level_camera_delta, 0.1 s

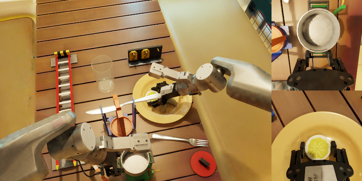R 68 788 426, -64 75 17, 26 0 97, 57. L -53 705 160, 31 95 6, 18 0 -98, 39. Camera 809, 0 87 50, 100 0 0

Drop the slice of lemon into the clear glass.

R500500500500500500490 L500508499500500500487
